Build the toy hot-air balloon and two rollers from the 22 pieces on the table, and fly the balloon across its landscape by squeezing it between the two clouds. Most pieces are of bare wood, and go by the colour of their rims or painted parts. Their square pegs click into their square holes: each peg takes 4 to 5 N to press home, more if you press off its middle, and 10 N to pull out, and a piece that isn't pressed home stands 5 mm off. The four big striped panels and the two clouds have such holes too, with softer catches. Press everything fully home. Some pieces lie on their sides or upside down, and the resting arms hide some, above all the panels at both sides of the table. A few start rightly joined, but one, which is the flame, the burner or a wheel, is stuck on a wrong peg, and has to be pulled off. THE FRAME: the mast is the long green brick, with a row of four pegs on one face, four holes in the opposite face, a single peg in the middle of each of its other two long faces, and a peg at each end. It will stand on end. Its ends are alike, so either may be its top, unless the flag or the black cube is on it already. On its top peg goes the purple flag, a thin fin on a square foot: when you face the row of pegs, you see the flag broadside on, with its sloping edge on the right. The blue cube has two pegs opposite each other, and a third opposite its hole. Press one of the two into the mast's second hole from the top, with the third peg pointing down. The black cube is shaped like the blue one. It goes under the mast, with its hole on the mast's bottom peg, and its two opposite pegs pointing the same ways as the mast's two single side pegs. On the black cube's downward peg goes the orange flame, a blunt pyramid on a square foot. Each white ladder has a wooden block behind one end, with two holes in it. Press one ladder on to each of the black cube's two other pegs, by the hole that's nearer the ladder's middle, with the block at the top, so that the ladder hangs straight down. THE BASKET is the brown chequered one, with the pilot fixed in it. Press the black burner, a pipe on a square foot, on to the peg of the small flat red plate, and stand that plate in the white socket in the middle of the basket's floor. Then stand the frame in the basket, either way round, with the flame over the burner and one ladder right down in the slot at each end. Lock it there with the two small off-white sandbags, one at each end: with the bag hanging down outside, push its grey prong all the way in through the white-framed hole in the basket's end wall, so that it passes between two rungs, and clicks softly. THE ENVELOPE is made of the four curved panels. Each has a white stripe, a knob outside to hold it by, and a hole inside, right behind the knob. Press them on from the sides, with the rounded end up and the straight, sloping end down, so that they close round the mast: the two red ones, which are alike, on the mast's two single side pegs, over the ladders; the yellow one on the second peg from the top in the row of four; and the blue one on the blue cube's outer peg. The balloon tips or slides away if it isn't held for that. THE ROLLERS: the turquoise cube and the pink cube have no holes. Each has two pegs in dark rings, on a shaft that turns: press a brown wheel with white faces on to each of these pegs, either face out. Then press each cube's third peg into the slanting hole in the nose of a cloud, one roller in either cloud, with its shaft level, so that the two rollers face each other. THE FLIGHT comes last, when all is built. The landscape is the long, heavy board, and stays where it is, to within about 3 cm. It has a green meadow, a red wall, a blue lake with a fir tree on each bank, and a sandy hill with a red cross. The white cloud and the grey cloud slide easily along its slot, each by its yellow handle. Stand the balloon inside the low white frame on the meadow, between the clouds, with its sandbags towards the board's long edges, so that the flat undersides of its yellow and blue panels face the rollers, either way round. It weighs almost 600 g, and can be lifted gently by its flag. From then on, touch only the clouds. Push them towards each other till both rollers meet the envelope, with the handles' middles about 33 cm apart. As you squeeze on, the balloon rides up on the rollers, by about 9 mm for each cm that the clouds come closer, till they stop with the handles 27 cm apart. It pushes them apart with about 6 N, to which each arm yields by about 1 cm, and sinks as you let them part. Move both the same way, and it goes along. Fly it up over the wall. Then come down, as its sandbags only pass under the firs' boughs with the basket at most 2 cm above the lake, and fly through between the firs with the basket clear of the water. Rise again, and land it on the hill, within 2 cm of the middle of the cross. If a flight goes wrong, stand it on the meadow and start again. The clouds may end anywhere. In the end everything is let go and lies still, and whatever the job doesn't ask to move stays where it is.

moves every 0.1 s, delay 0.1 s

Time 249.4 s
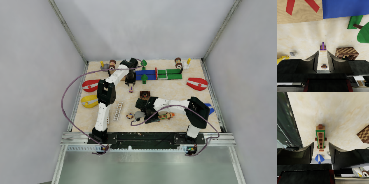C561 R521731325503600500478501598054 L479730394500598519600501495031

R499497499
R499497500
R499497500
R499505500 L500509500
R499513499 L500517501
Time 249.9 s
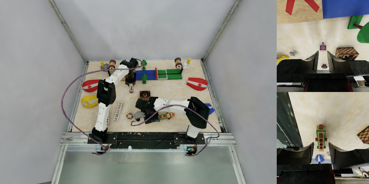C561 R521732325503600499478501597054 L479730394500598519600501495031

R499518499 L500522501
R498514500 L501517504
R495513501 L503513507503500498500
R495513501 L503509508504500498500
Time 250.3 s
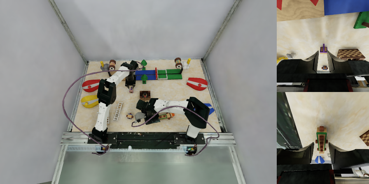C561 R522735325502600500478501597054 L478736392499599516600502495031

R497514500 L503509508504500498500
R499515499 L503508507503500498500
R498512499 L503506507503500498500
R498511499 L502507507503500499500
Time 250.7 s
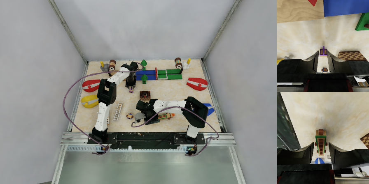C561 R521738325502600500478501597054 L478739393499599517600502495031

R498511499 L502508506
R499511499 L501509505
R499509499 L502506505
R499506499 L502503505
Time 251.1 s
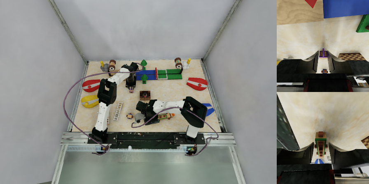C561 R521740325502600500478500597054 L478741393499599517600502495031

R499504499 L502501506
R500504499 L502500505
R500504499 L502500505
R500504499 L502500505
R500504498 L501500505
R500504498 L502500504
R501504498 L501500504
R501504499 L501500504
R501504499 L501500504
R501503499 L502500504
R501503499 L501500504
R501503499 L501500504
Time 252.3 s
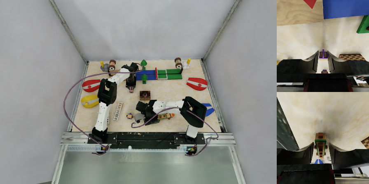C561 R521741325501600500478500597054 L478741393499598518600502495031

R501504499 L501500503
R501503499 L501499503
R500503499 L501499503
R500503499 L501499503
R500503499 L501499503
R500502499 L501499503
R500502499 L501499503
R500502499 L501499502
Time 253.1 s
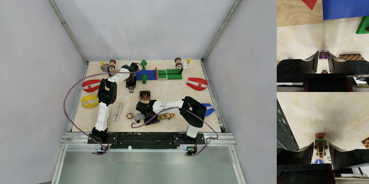C561 R521741325502600500478500597054 L479741394500598518600501495031

R500502499
R500502499
R500502499
R500502499
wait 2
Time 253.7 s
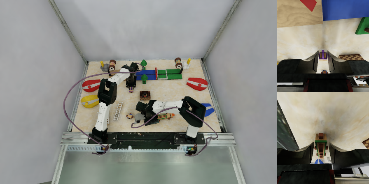C561 R521742325502600500477501597054 L479741394500598519600501495031

hold
hold
R500500501500500500460 L500500500500500500469
R500500501500500500460 L500500500500500500469
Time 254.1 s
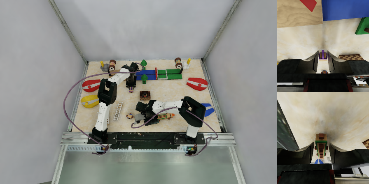C561 R521742324502600500477501597043 L479741394500598519600501495019

R499500501500500500460 L500500500500500500481
R500500500500500500470
R500500500500500500470
R500500500500500500470
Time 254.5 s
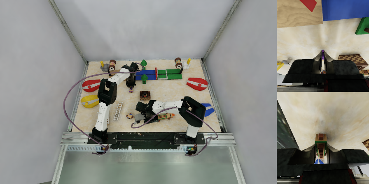C561 R521742324502600500477501597031 L479741394500598519600501495006

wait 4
R500488500 L500488500
R499476500 L500476500
R499464501 L500465500
R497454502 L501455502
R502450503497506502490 L500448500499495495496
R510450502492511502490 L497445496496491491496
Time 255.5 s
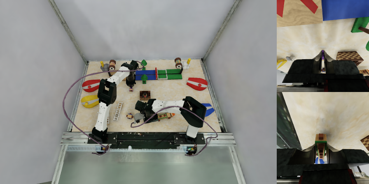C561 R520735324503600498477502597031 L479734395500598519600501496006

R524464498487517502490 L496442490493486487496
R537477496485520501490 L496440486491484484496
R543489493483520500490 L493439482490482482496
R544497488482519500490 L493437477489482481496
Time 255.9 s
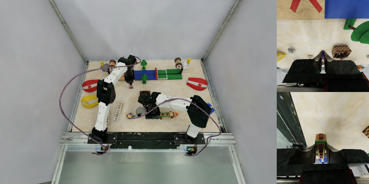C561 R527729326499599486493514599031 L478722394507599513599492509006

R543501488481519500490 L492443467490482480496
R540501490481519501490 L491447460491482479496
R516490497482518503490 L490463455492481479496
R494481502482517503490 L491478457493481478496
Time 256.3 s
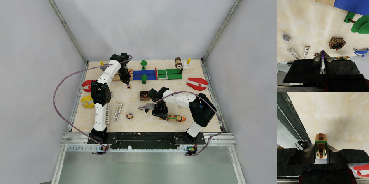C561 R539732325495595470516531594031 L473712384519598503594481528006

R474475504482517503490 L495501470495481478496
R464473506481518503490 L500516481496482478496
R465472503479521502490 L505524491497482477496
R468471500478522501490 L509525495498482477496
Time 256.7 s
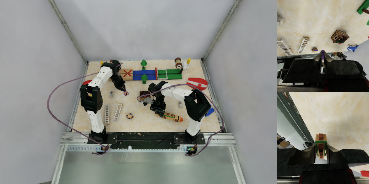C561 R530728330486590458526544586031 L469720371532595496584474548005

R469470499477523500490 L516507492500484479496
R468469498477523500490 L523489488503487481496
R467468498476523500490 L527470485506491485496
R466468498476524500490 L527462483507495488496
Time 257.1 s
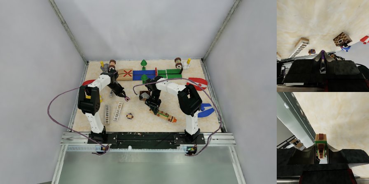C561 R520724332476582448539558572031 L470727365543590497572468562005

R465468499476524500490 L522467489505498491496
R464467499476524500490 L515478494502499493496
R462466499476524501490 L508488498500499494496
R461466499475523501490 L505491499500499495496
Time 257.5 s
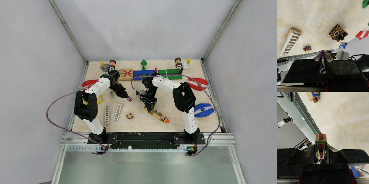C561 R509720334464572441551569552031 L475721362546589502570462561005

R461466500475523501490 L504491499500499495496
R460466502475524501490 L504491498500500495496
R460466503475524502490 L504491498500500495496
R458466504476524502490 L504491498500500495496
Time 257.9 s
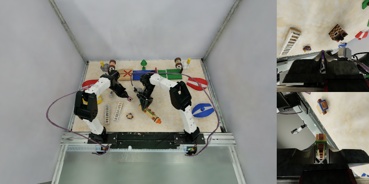C561 R499715335452560437559576527031 L475721362546589502570462561005

R467471505482518503490 L504491498500500495496
R467473507483516504490 L504491498500500495496
R469475508484515504490 L504491498500500495496
R469476509485515505490 L504491498500500495496
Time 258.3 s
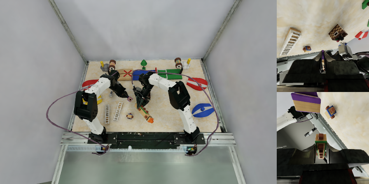C561 R491712336442552437562578507031 L476721362546589502569462561005

R476479507488511505490 L504491498500500496496
R481482509491508505490 L502492499500500497496
R486486509493505504490 L501493500
R488488511494504504490 L500495500
